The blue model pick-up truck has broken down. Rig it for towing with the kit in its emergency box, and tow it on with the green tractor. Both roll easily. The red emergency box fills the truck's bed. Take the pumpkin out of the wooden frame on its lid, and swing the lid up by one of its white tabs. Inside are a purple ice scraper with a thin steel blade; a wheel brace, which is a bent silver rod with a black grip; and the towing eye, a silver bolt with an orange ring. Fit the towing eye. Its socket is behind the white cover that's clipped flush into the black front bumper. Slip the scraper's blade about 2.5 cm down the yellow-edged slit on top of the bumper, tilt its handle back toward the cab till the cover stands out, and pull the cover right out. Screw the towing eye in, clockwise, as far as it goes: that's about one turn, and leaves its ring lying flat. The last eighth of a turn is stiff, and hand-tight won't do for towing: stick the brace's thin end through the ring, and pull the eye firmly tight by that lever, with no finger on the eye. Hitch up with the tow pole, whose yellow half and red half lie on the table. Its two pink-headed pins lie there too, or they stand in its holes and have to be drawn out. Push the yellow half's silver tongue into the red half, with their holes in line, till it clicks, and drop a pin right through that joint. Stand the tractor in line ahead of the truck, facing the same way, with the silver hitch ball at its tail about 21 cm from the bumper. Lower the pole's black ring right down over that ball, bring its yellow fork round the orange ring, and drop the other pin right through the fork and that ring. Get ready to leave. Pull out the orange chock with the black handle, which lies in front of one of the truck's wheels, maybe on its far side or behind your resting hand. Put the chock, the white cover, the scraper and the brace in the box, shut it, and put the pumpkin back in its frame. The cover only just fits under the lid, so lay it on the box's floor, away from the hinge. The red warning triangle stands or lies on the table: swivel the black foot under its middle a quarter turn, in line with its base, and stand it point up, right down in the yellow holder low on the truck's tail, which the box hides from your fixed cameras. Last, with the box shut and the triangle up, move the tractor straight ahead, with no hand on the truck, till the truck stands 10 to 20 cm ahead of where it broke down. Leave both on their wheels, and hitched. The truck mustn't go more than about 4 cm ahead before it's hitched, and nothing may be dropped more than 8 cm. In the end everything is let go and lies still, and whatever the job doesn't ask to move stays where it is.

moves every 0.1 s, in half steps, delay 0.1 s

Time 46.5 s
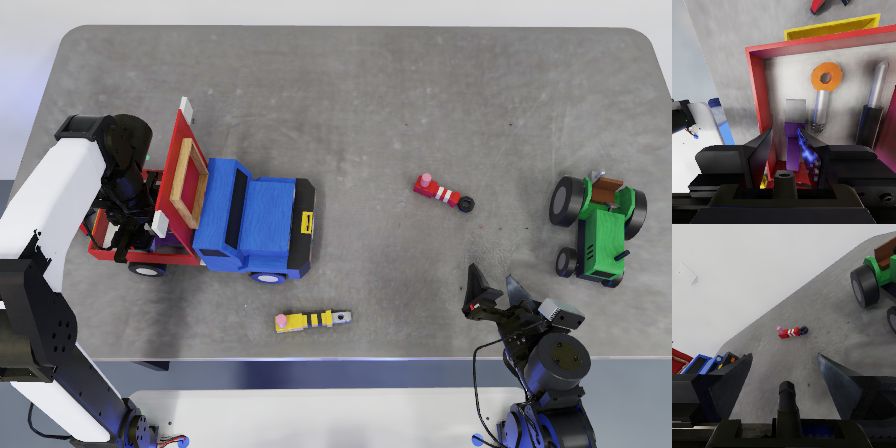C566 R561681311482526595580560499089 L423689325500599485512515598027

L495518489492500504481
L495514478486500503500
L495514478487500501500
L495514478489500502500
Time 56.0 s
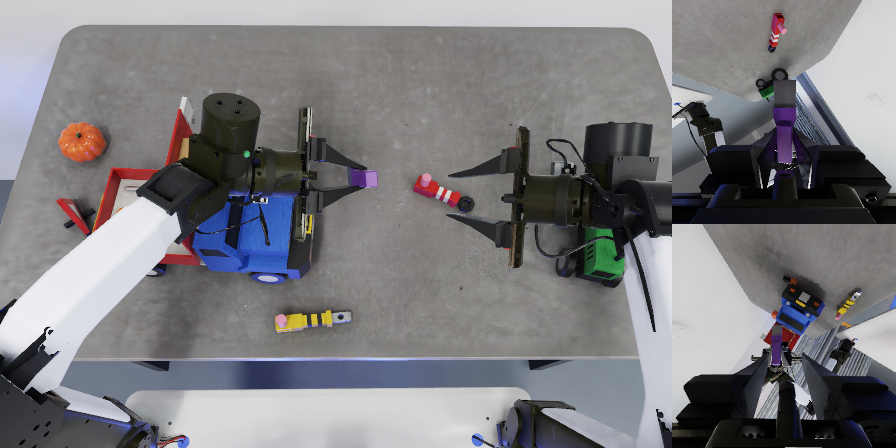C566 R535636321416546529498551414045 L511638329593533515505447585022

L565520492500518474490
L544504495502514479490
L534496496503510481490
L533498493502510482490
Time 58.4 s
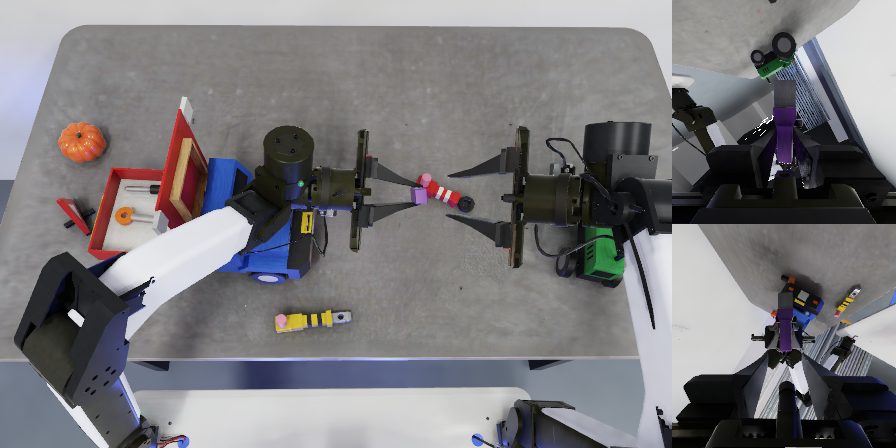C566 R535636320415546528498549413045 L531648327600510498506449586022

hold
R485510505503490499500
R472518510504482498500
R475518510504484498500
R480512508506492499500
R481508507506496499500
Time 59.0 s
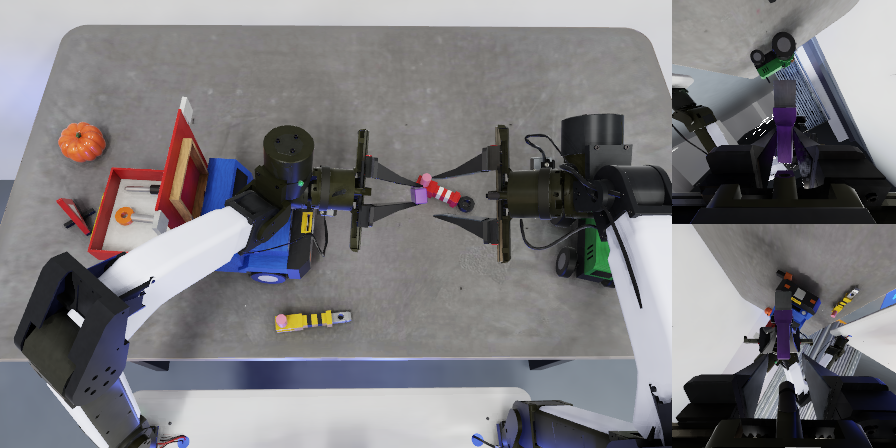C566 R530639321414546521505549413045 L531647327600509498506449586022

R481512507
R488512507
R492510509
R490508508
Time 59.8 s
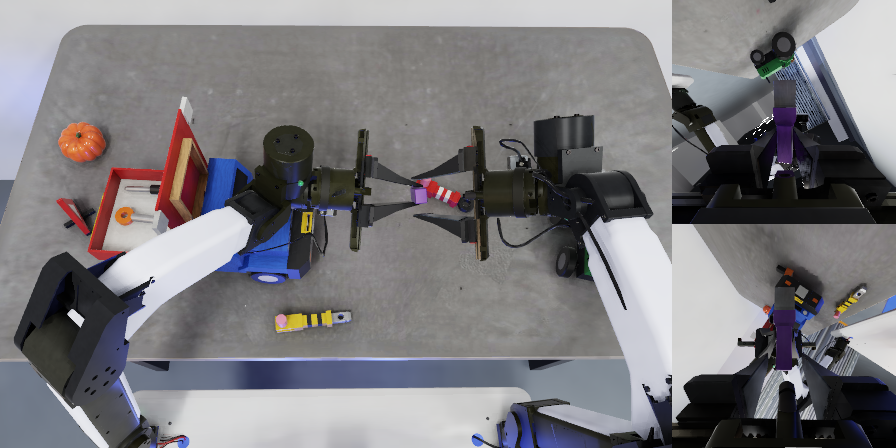C566 R524641323413546519507550414045 L531647327600509498506449586022

R501504506
R502504504501500498460
R502504504501500498460
R503504502501500498471
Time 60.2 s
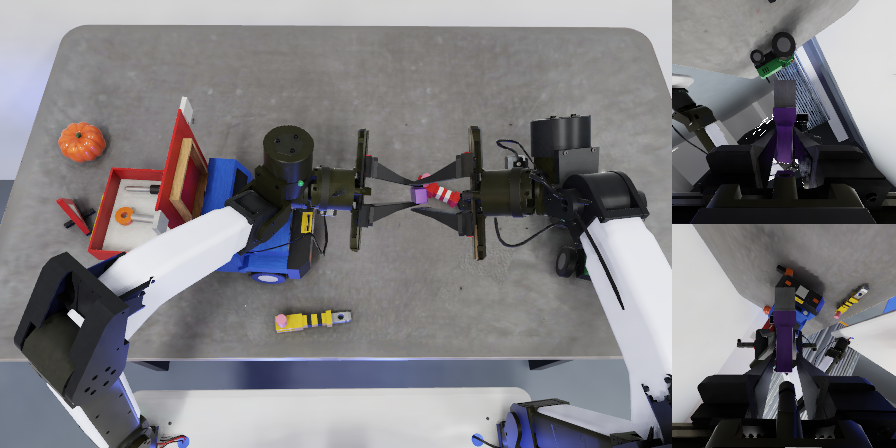C566 R524642323413546519507550414025 L531647327600509498506449586022

R502502501501500498482
R502502501501500498482
R502502501501500498482
hold
hold
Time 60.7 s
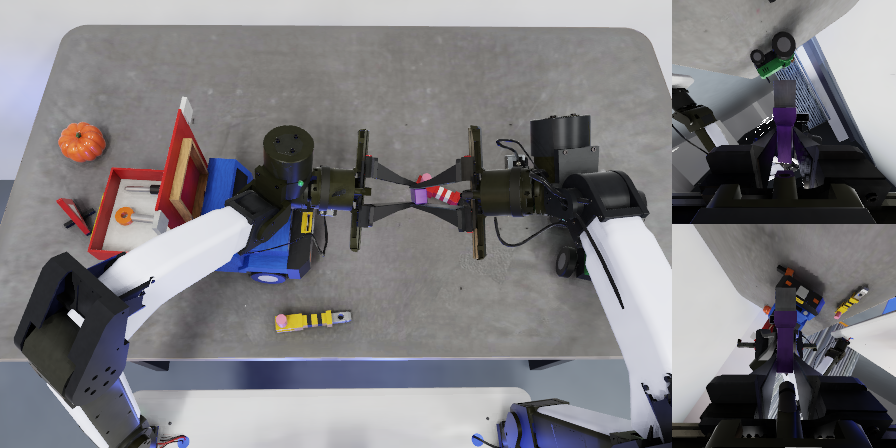C566 R524642323413546519507550414020 L531647327600509498506449586022

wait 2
L500500500500500500520
L500500500500500500520
L500500500498500499515
hold
R498496499 L500504500
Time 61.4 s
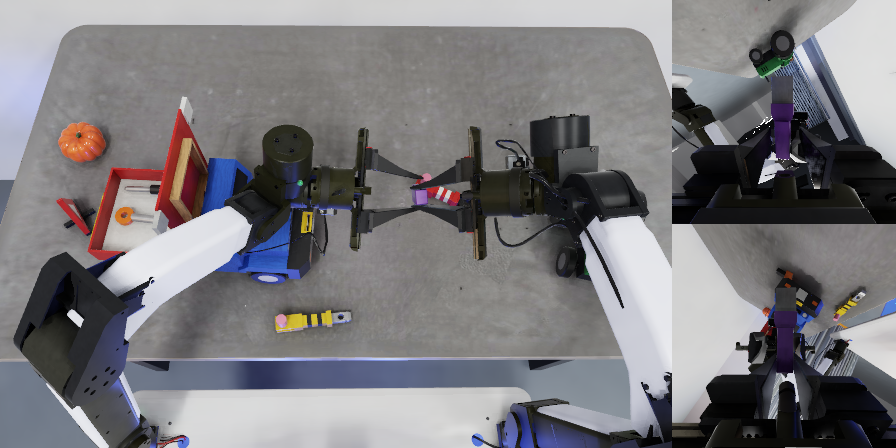C566 R524643323414547520508550414020 L531647327600509498506449586040

L500506500
R498496499 L500506500
L472502499
L445500500
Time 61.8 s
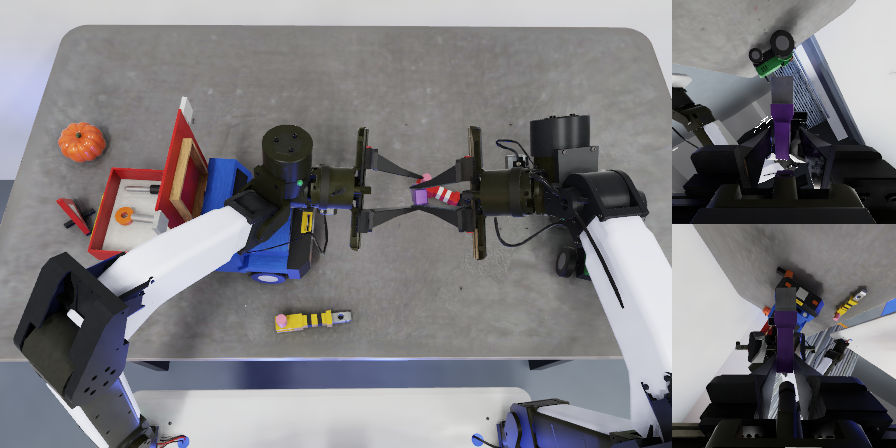C566 R524642323414546519508550414020 L530647327600509499506449586040

L431492500502500501507
L432490498503502499507
R476510508491502503490 L447472487499492497500
R450520515481504504490 L459450478496484495500
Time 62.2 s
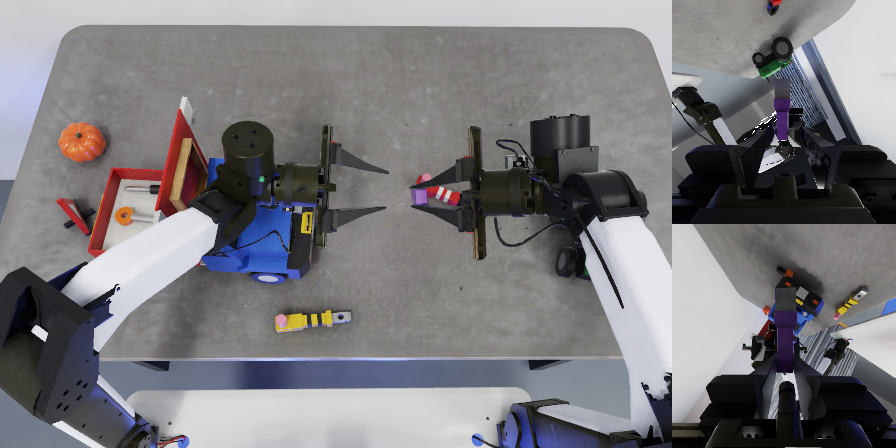C566 R523642323413546519507550414020 L517645328600509500504450586047

R436528520473506504490 L468430476496478492500
R460520517483508501490 L481456490496484495500
R462520518482508502490 L479462491493482496500
R448524521476508504490 L472456484491478496500
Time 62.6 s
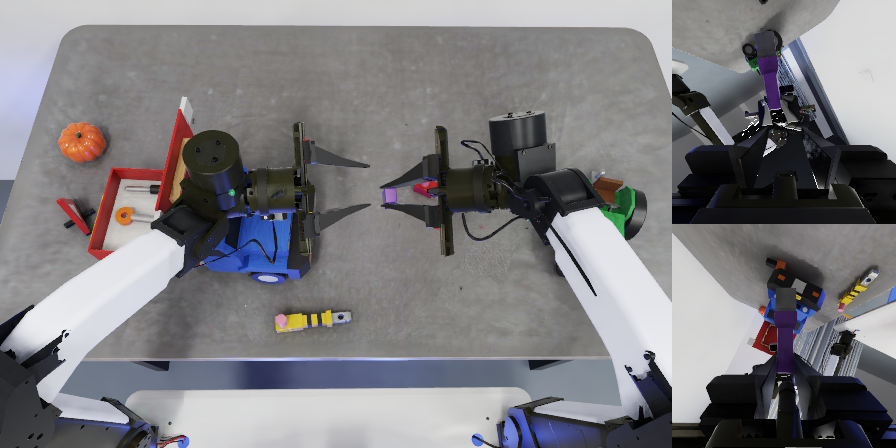C566 R514646325412546515505539408020 L512635324599505509494450586047

R435532522472508503490 L465436480493474493500
R434530524472510503490 L464448479492472495500
R433526525473510504490 L464466479489472495500
R436524525473510504490 L464472479491472496500
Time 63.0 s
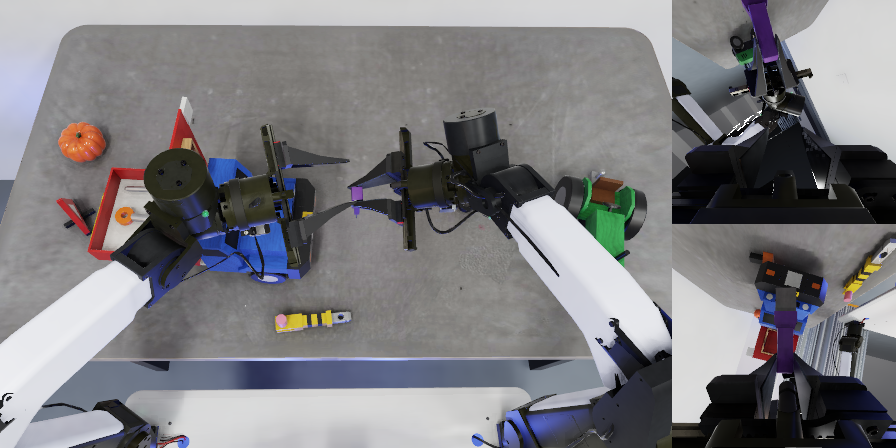C566 R502652328411546509501522402020 L505624319596501526477454586047

R436526525472510506490 L467502478492472497500
R435526527472508506490 L468530476493472500500
R435526527473508504490 L471540479493472503500
R460514517483506501490 L478548486497476505500
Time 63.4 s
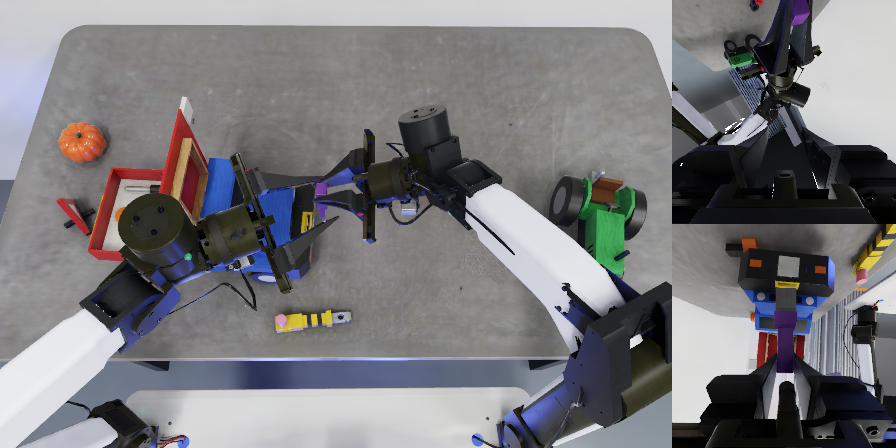C566 R489657332410544505497504400020 L499625314591502542462459583047

R487506508493506500490 L485564490498482506500
R498500506 L489574491499484509500
R499502504 L494540494504490505500
R501504503 L495536497504488505500
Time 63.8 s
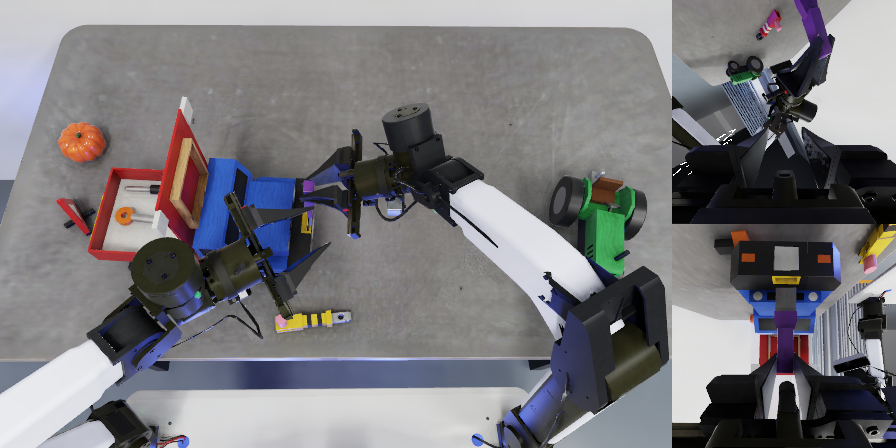C566 R486658334410543504495499400020 L496637311586507551456459580047

R501504503 L494552494503486507500
L493570493501484510500
L495540497503488507500
L493538496501486503500
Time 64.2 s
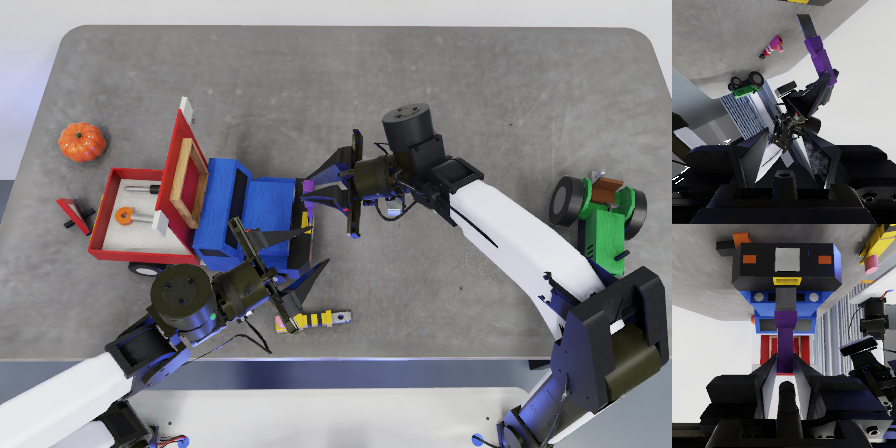C566 R486659334410543505494499400020 L495650309581513558452457576047

L490550489498480503500
L489562488495478504500
L489538495497482501500
L492528495498486496500
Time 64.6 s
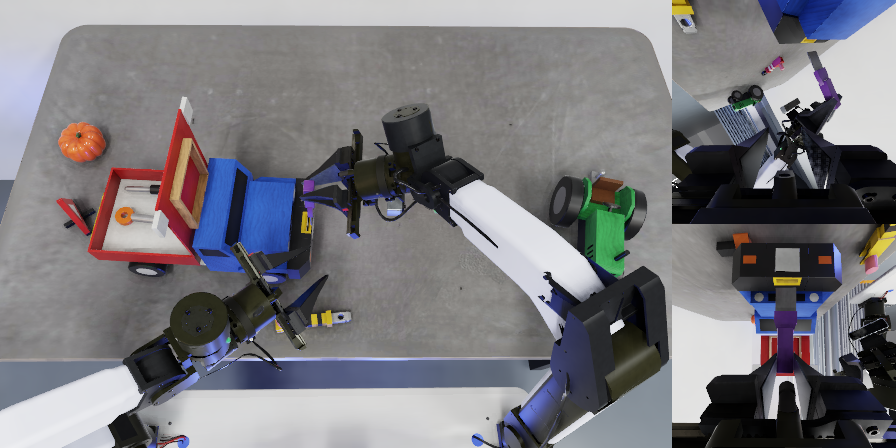C566 R486659334410544505494499400020 L494660307574517565446457572047

L492526490497486493500
L492528490496488495500
L492518495497488493500
L493514496498490496500
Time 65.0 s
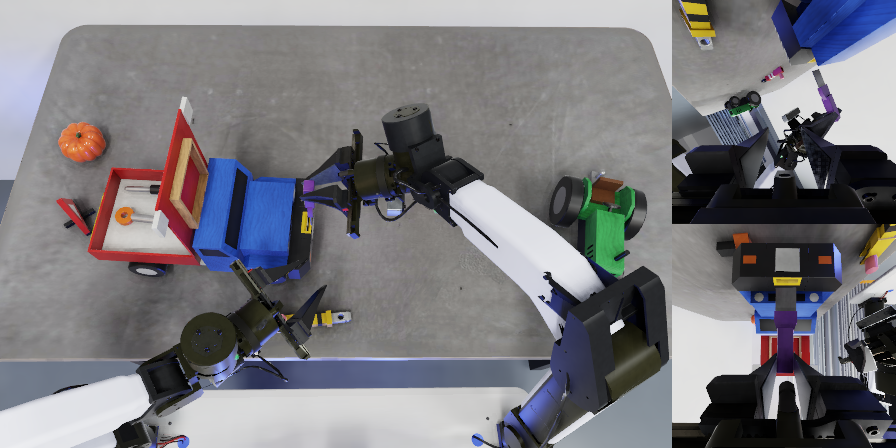C566 R486659334410544505494499400020 L493667305569518570441459569047

L495512497498492496500
L495510497498494496500
L495510497499494497500
L495510497499494497500
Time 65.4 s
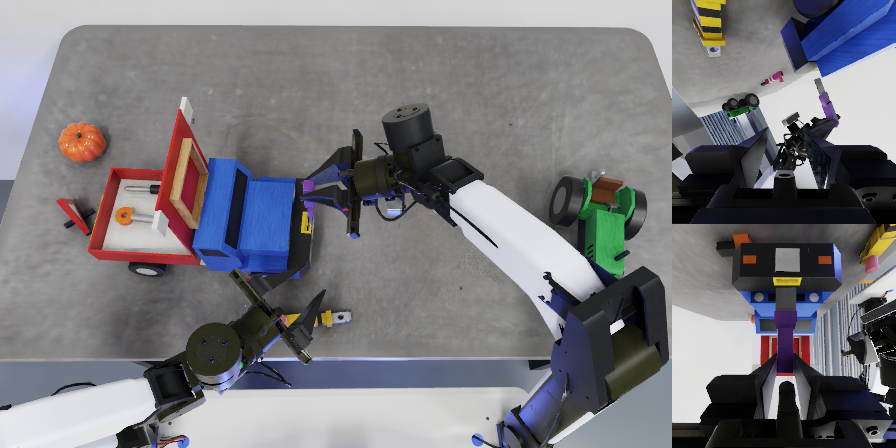C566 R486659334410544505494499400020 L493670304567518572437461568047

L495512497498494496500
L495506497
hold
L498496499
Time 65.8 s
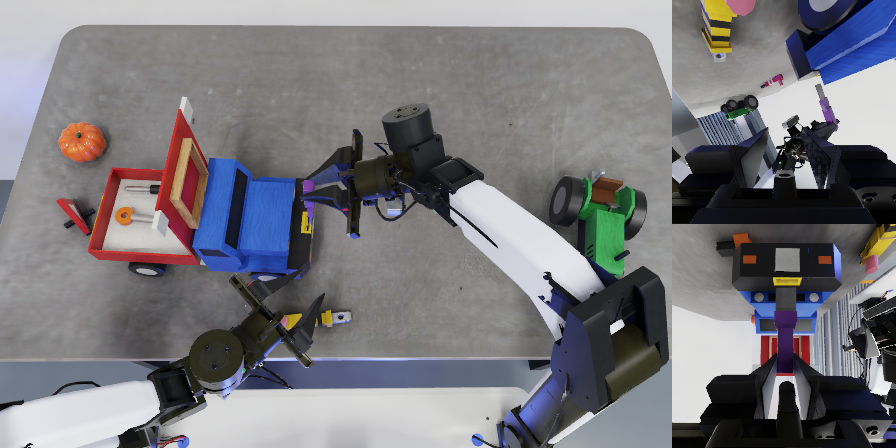C566 R486659334410544505494499400020 L492672303565518574435463567047

hold
hold
hold
hold
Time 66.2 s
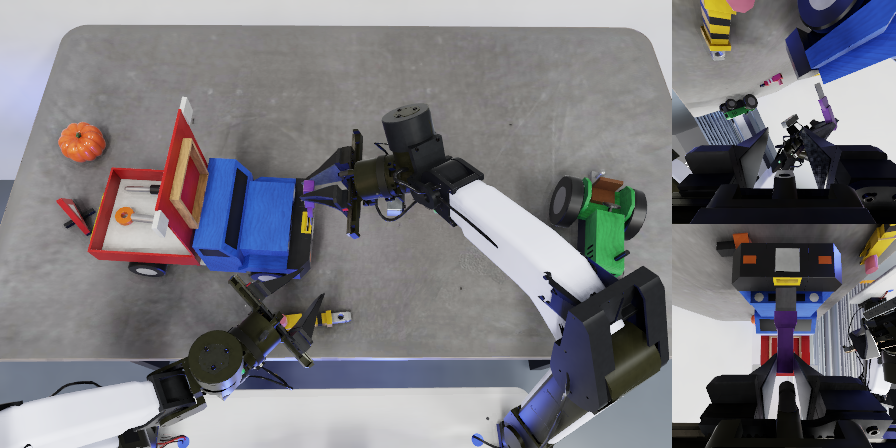C566 R486659334410544505494499400020 L492671303565518574435463566047

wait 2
R498504499501500506490
R496510495502500511490
R494508494505498515490
R495494497505498511490
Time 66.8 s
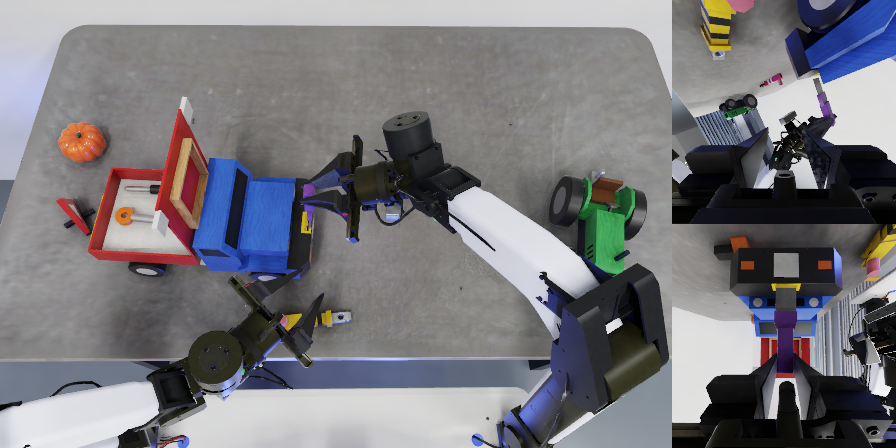C566 R485662334409541506493499400020 L492671303565518574435463566047

R498486499503498507490
R499490497
R499492497
R501492498
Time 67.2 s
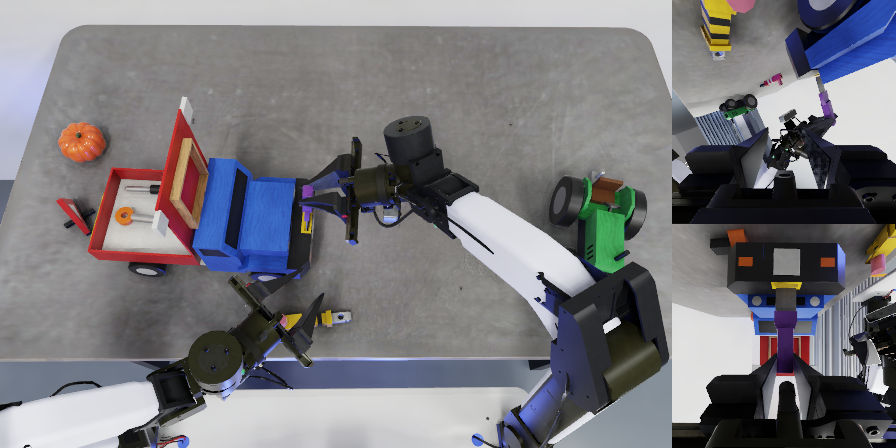C566 R485661334408538506493500400020 L492671303565518574435463566047

R501492498
R501494498
hold
hold
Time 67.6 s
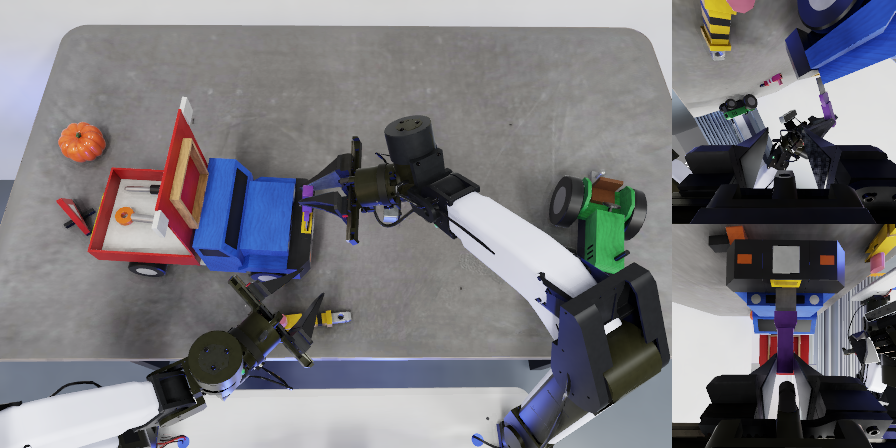C566 R485661333407537505494500400020 L492671303565518574435463566047

hold
hold
R502500501
R502502501
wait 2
R500512500
R500522500
R500518500
R500518500
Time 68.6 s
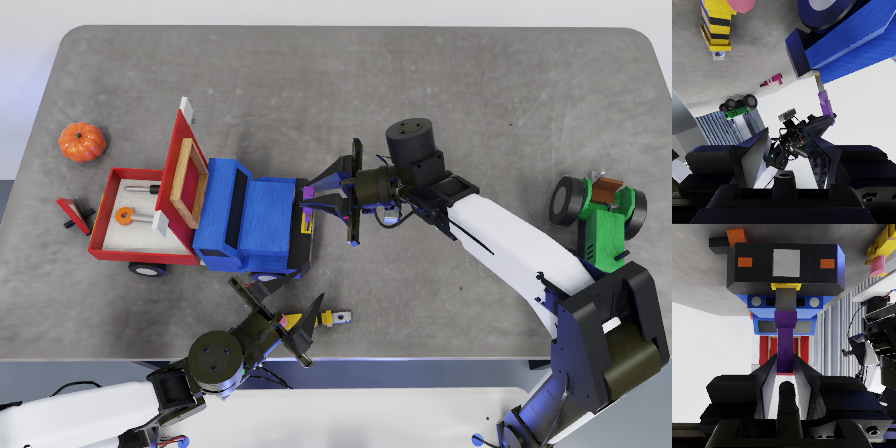C566 R485662333407537505494500400020 L492671303565518574435463566047

R499518502
R499522502
R500522500
R500520500
